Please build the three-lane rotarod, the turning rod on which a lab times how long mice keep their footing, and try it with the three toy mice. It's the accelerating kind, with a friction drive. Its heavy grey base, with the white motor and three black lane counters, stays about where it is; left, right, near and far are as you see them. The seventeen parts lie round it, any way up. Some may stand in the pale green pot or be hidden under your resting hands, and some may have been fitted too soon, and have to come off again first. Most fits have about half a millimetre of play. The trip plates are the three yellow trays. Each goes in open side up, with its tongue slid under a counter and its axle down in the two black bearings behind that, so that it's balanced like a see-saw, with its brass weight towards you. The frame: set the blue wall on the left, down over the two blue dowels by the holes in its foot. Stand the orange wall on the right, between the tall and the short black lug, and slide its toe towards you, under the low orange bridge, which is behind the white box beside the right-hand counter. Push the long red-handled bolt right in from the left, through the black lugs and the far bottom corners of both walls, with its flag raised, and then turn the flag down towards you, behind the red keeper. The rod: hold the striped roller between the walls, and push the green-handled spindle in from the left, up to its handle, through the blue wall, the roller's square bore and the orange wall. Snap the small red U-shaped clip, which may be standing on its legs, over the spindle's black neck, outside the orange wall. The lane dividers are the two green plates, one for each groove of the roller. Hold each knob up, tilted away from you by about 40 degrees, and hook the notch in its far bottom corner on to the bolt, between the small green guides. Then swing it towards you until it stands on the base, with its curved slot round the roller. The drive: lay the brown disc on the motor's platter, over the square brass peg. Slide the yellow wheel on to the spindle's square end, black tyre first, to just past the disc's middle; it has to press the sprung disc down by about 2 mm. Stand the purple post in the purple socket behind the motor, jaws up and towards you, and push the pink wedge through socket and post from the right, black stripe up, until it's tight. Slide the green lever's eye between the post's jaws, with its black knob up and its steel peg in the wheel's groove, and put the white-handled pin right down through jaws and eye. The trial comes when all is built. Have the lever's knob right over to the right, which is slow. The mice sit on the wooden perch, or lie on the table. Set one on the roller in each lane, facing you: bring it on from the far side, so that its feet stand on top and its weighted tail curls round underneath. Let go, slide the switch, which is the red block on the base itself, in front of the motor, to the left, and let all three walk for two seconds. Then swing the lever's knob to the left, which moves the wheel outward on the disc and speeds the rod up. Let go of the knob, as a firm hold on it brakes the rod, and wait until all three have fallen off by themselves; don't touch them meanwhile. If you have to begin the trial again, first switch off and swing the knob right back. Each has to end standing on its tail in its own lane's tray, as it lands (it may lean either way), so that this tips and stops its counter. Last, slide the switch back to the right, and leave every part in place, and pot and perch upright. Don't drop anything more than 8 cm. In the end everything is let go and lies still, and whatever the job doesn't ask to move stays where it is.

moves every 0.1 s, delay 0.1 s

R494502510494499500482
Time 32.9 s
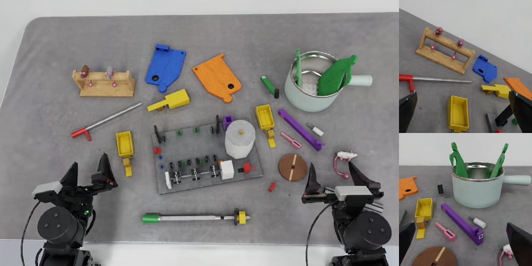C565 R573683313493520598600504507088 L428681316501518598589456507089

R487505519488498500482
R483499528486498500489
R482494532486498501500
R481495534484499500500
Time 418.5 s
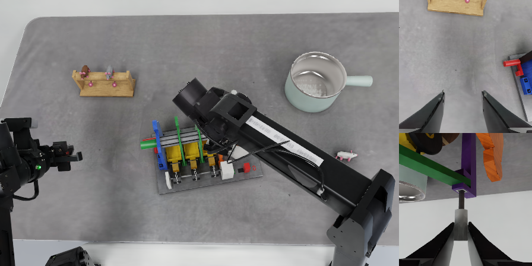C565 R514662348526566571406501534012 L418665316510581558599488501033

R501504500
R500504500
R500504500
R501504501
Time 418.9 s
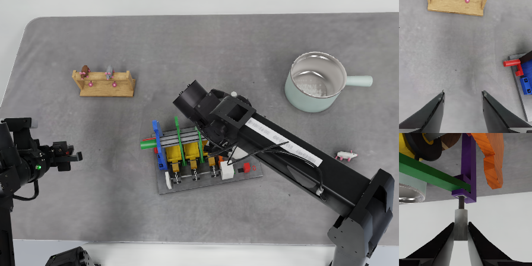C565 R514664348526565571406501534012 L418665316510581558599488501033

R501505501
R500505500
R500504500
R500504500
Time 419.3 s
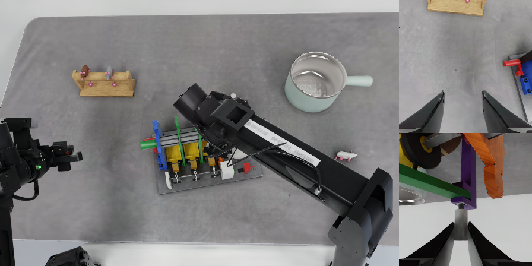C565 R514666348526565571406501534012 L418665316510581558599488501033

R500505500
R500505500
R500505500
R500504500
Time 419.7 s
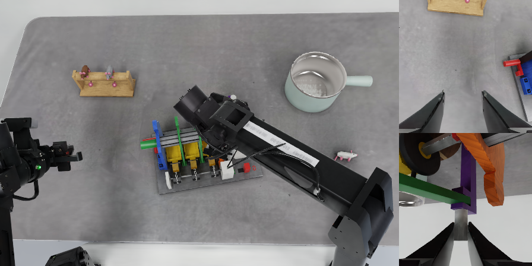C565 R514667348526565571406501534012 L418665316510581558599488501033

R500503500
R500503499
R499503499
R499503499
R499503499
R499503499
R500503499
R500502500
R500502499500499500516 L500500500500500500513
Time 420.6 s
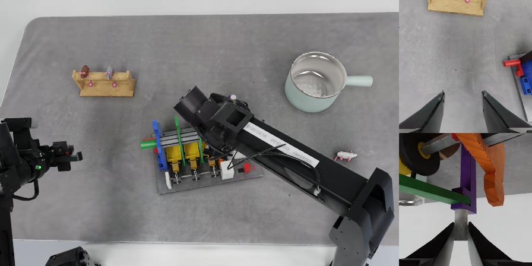C565 R514667348526564572406500534012 L418665316510581558599488501033

R499502499500499500516 L500500500500500500513
R499502500500500500513 L500500500500500500508
R501496502
R501496502
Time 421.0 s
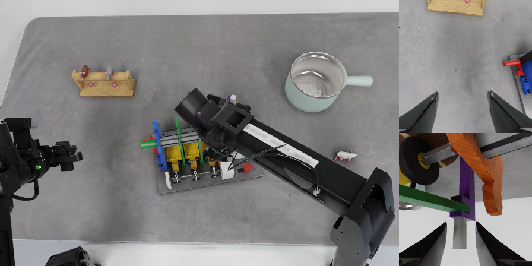C565 R513669348525566571406500533027 L418665316510581558599488501046

R502496502
R501497501
R499494495 L502505514503500500500
R497491490 L504511528506500501500
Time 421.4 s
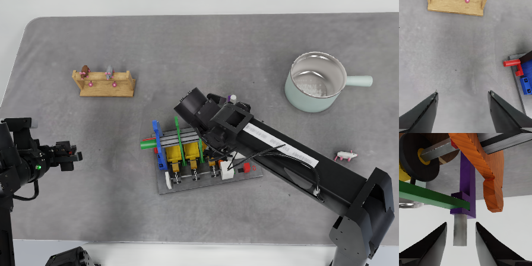C565 R513668348526565571406500534027 L418666317510581558599487500047

R498492491 L502509526506499502500
R498491491 L501507529507498502500
R498490491 L502508534508499502500
R499490490 L503510536508499502500
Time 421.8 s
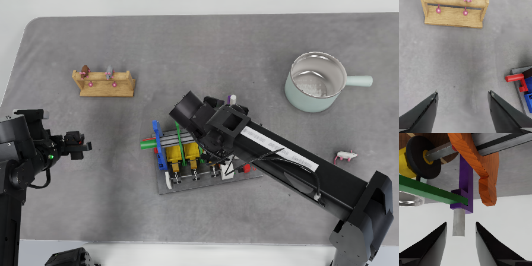C565 R512666345526565572406501533027 L420670326509577563599489499047

R500490489500504504500 L502509537509499502500
R501490488501508508500 L502509538510498503500
R502491488501511510500 L502509537509498503500
R505493488501512511500 L503508537510499502500
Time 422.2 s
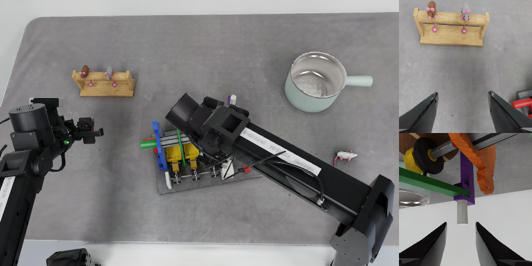C565 R512662341526566571408495539027 L422675339507571570600492498047

R508494488500512511500 L503509538510499502500
R509496489500511510500 L503509536509499502500
R509496489500511511500 L502508537509499502500
R510497489501511512500 L502509538510499502500
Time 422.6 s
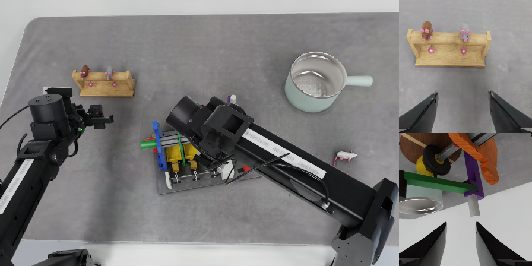C565 R514660338529568568416484551027 L424680352506564577600495497047

R510498490500511512500 L503508537510499502500
R511498491500511512500 L503507537510499503500
R512500491500511512500 L503507539510499503500
R512500491500511511500 L502507536509499502500
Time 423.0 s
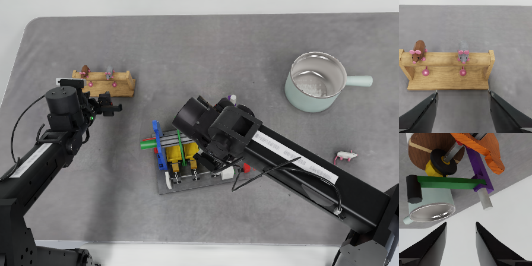C565 R518658335528570566426473561027 L426685366504556583600498497047

R514501491500513513500 L502507535509499502500
R517501491500515515500 L503507536510499503500
R519501491500516517500 L502504524507499502500
R519501492501517517500 L500500510504499502500
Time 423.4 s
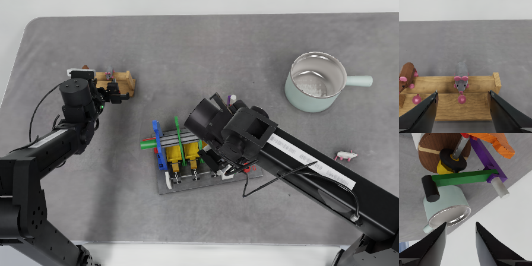C565 R523658332527574562441461571027 L427689378502548588600500497047

R518502493501517517500 L498498504
R518503493501517517500 L499500502
R518503493501517518500
R517502494501516518500
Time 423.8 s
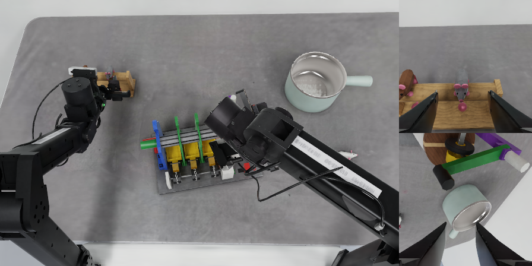C565 R531658329525577558465451580027 L427688379501546589600501498047

R517502494501516518500
R517502494501517517500
R516503495502517517500
R516503495502517518500
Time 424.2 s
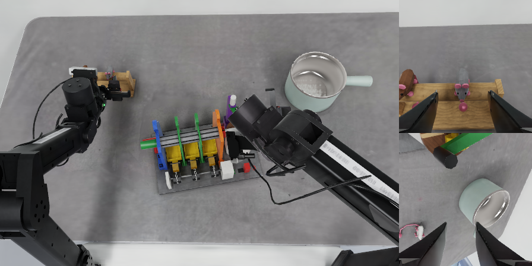C565 R539659327522581555492446584027 L427689380501545589600501498047

R516502496502516518500
R516502496502516518500
R516502496502516518500
R516502496502517518500
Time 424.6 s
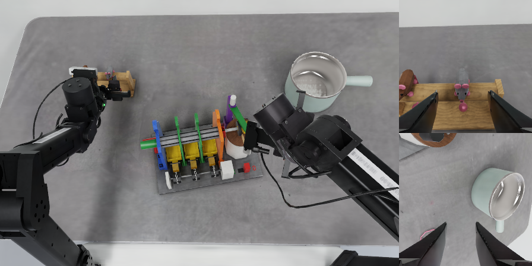C565 R547660325517583552520445581027 L427689380501545589600501498047

R516502496502517518500
R516502497502516518500
R515502497502516518500
R515502497502516518500
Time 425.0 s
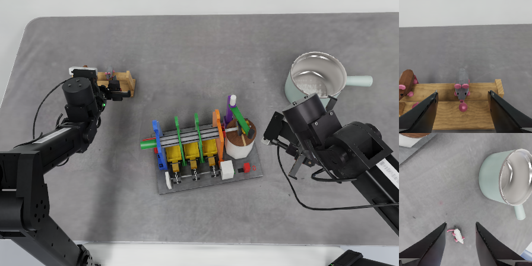C565 R555661323511585551547450573027 L427689380501545589600501498047

R515502497502516517500
R515501497503516517500
R515500497503516518500
R515500497503516518500
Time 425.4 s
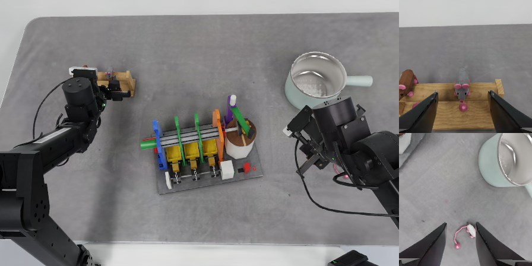C565 R562662321506586551569460560027 L427689380501545589600501498047

R515500498503515517500
R515501498503515517500
R515500498503515517500
R515500498503515517500
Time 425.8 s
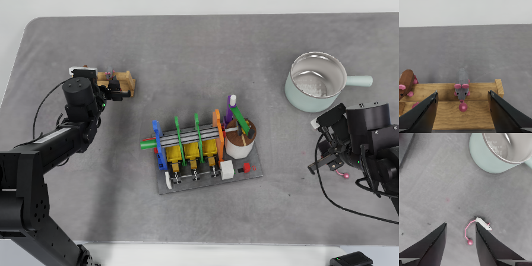C565 R570663319500585552587474542027 L427689380501545589600501498047

R515499498503516517500
R515499497504515517500
R508498499503509512500
R506498500503508511500
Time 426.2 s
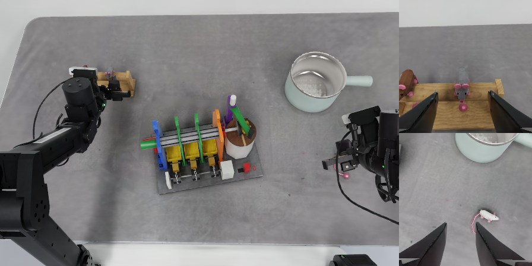C565 R577664317496584554597490524027 L427689380501545589600501498047

R507498500503509511500
R509498499503509510500
R504497500503505507500
R502497501503504506500
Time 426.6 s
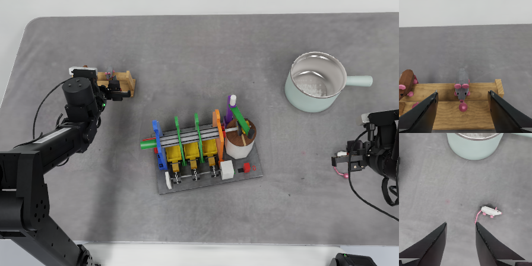C565 R581665316493583556599501512027 L427689380501545589600501498047

R503497501503505506500
R505498500503506507500
R506498500503505507500
R505497500503505507500
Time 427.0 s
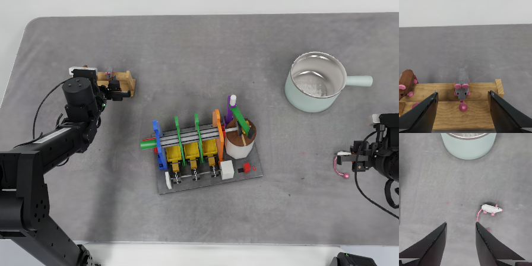C565 R583665315491582557600507505027 L427689380501545589600501498047

R502497501503503505500
R500497501502501503500
R499497502
R498497502
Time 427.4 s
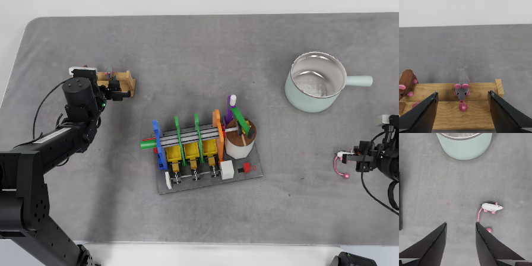C565 R585665315490581558599512501027 L427689380501545589600501498047

R498496501
R498496501
R499497501
R500498502
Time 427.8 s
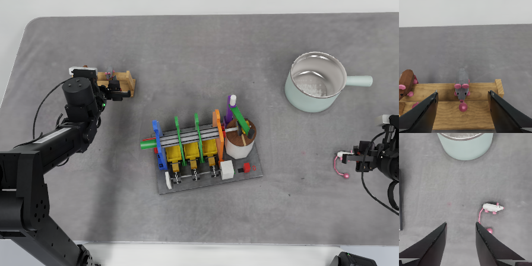C565 R584665315489581558599513501027 L427689380501545589600501498047

R500498502
hold
hold
hold
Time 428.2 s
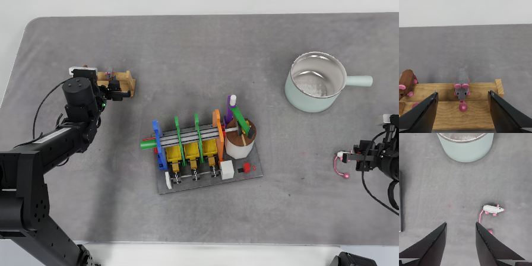C565 R584665315489580559599513502027 L427689380501545589600501498047

hold
L499504508499500499484
L499507515499500499484
L499508513499500499491
L499508510
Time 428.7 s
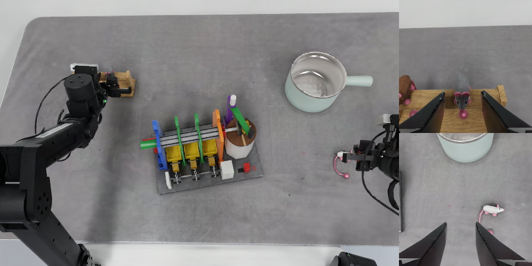C565 R584665316489580559599513502027 L427690383501546589600501498032

L499506510
L499505509
L499502505
L499502505
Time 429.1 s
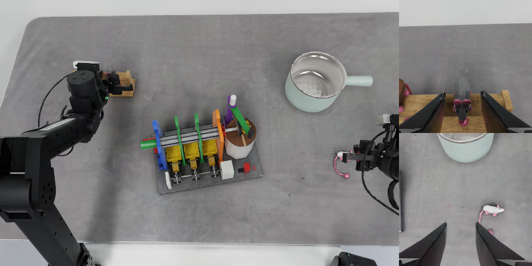C565 R584665316489580559599513502027 L427692387501546589600501498032

L499503506
L499503505
L499502504
L499502504
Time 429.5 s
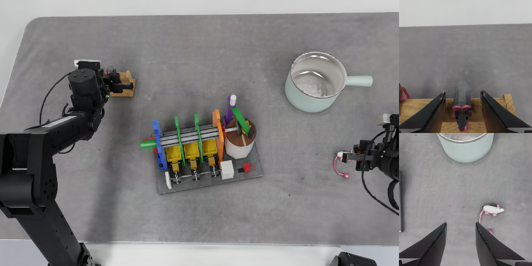C565 R584665316489580559599513502027 L427693388501546589600501498032

L499503504
L499503503
L499501502
L500501500
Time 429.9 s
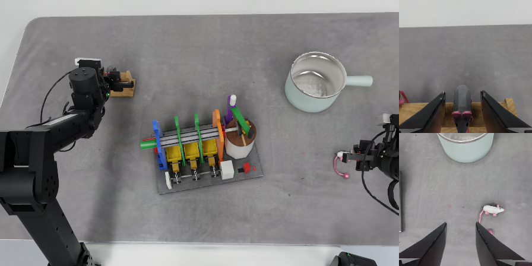C565 R584665316489580559599513502027 L427694390501546589600501498032

L500501500500500500469
L500501500500500500469
L500501500500500499483
L500501500500500499485
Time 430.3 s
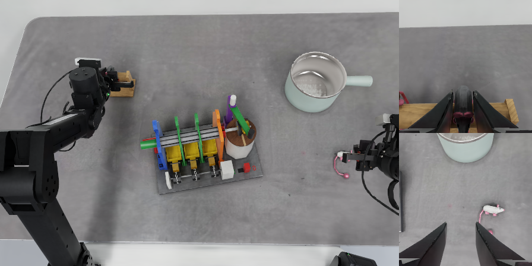C565 R584665316489580559599513502027 L427693390501546589600501498017

L500501500500500500485
L499501500500500500485
hold
hold
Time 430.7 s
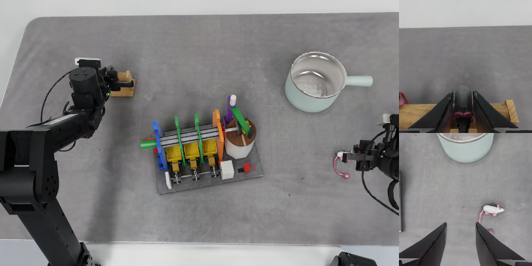C565 R584665316489580559599513502027 L427693390501545589600501498017

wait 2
L500499500
L500498500
L500496501
L501495501
L501495505
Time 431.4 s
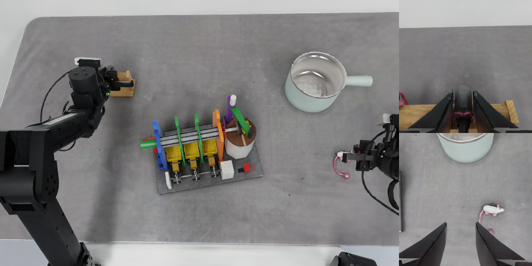C565 R584665316489580559599513502027 L427693390501546589600501498017

L501493509
L501493514
L501495515
L501493515
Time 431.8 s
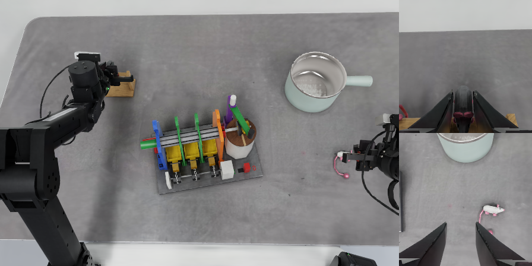C565 R584665316489580559599513502027 L427692394501546589600501498017

L501489515
L501483512
L501481508
L501477503
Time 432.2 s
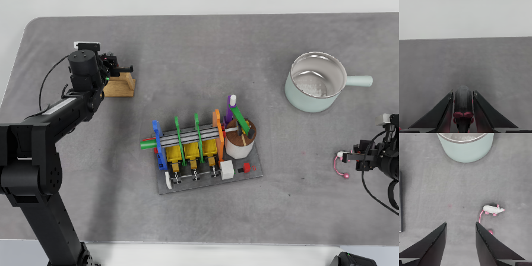C565 R584665316489580559599513502027 L427688399501546589600501498017

L501472501
L503456499502499499490
L505446497503498499490
L510439492503498500490
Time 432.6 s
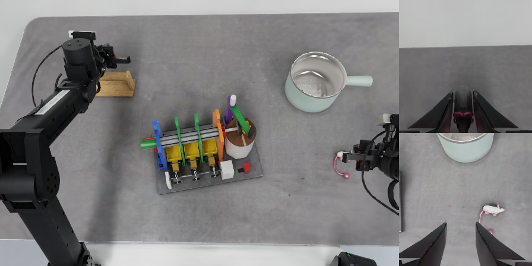C565 R584665316489580559599513502027 L427677400501546589600501499017

L513438489503497500490
L518442483502497500490
L522444480502497500490
L528449475502497500490
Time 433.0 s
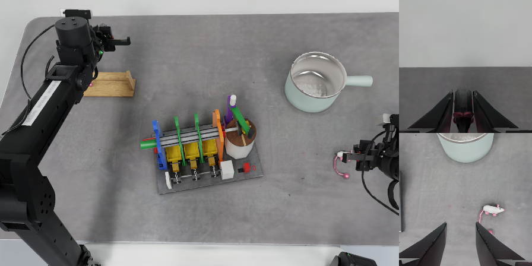C565 R584665316489580559599513502027 L432655396498542591600501501017

L531452472503496500490
L534459468503496499490
L536463465503496499490
L533472468502496499490
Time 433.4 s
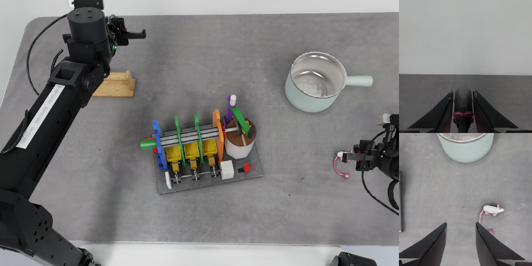C565 R584665316489580559599513502027 L446639385496539592600501504017

L528480472502496500490
L524485474502496500490
L515488482502497500490
L516491481502498499490
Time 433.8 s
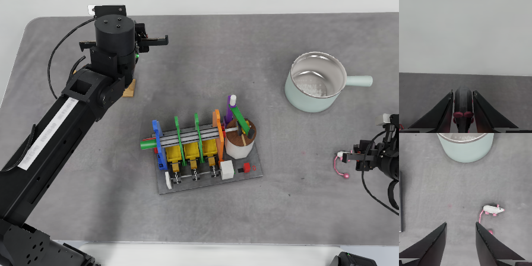C565 R584665316489580559599513502027 L457633376493538592600501507017

L520493477502497499490
L528492473502497499490
L518492481502498499490
L515496481502497500490
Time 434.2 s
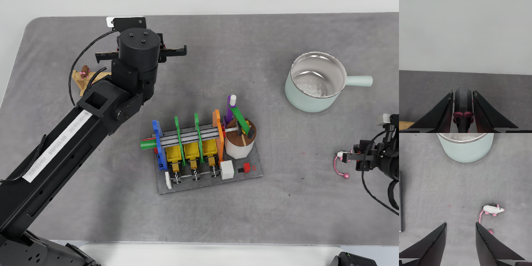C565 R584665316489580559599513502027 L467631368492536593600501508017

L519498477503496500490
L527500473502497499490
L516498482502497499490
L514501483502497499490
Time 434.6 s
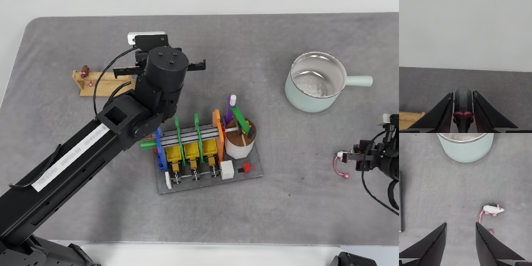C565 R584665316489580559599513502027 L475632360490535593600501510017

L519505479502497500490
L526508475502497499490
L517505483502497499490
L513509484502496500490
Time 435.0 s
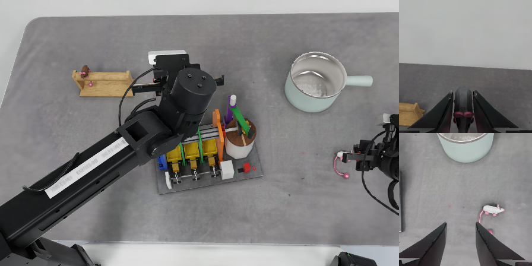C565 R584665316489580559599513502027 L484635353489533594599501511017

L516513481502496500490
L523516478503497500490
L515510485502498499490
L510512488503497499490
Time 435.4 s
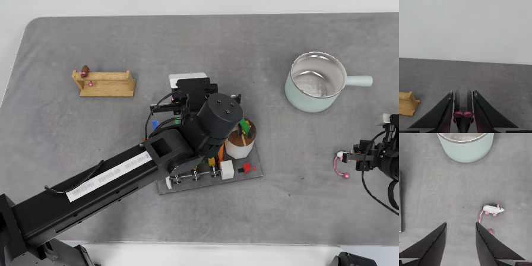C565 R584665316489580559599513502027 L491641346487532594599502513017

L511519487503496499490
L515525485502497499490
L510516489502498499490
L504512493503497499490
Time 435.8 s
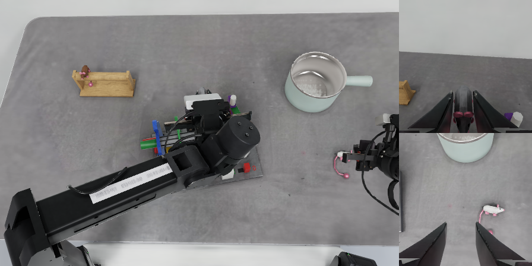C565 R584665316489580559599513502027 L497650342485530594599502515017

L502512496503497499490
L501514497502498499490
L501510497
L501506497502498499490
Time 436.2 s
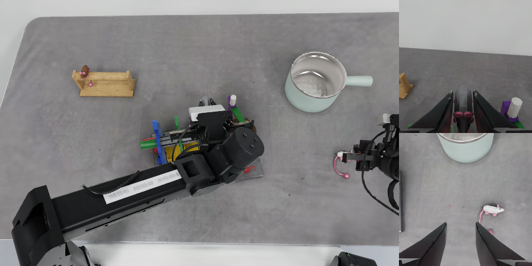C565 R584665316489580559599513502027 L498656340484529594599501517017

L500505497
L499503498
L499503499
L499504499
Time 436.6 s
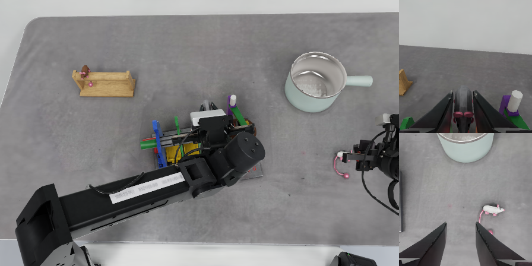C565 R584665316489580559599513502027 L498659340483529594599500517017

L499505498
L499502499
L499499499
L498497499
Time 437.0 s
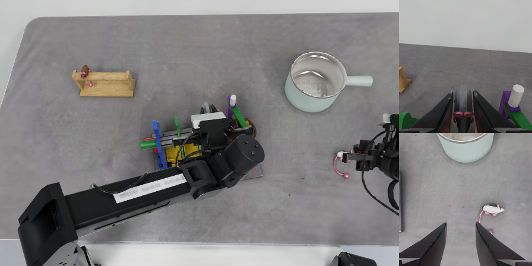C565 R584665316489580559599513502027 L499661340483529594598500517017

L498497499
L498497499
L498497499
L498497499
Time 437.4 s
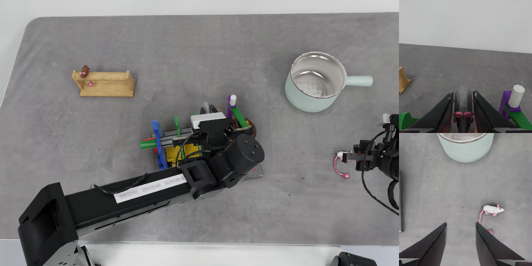C565 R584665316489580559599513502027 L498661340483528594598500518017

L499498499
L499498499
hold
hold
